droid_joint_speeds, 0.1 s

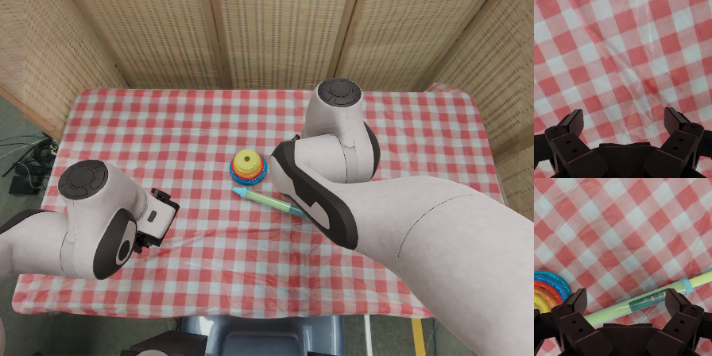R joints 8 17 10 -120 -4 136 9, 554 -77 142, -1 0 -100, -56 -83 0, 85. L joints -3 -15 9 -163 5 148 61, 358 285 127, 0 1 -100, -97 24 1, 85. Camera 243 1 861, 36 4 -93, 14 -99 1

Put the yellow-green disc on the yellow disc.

done
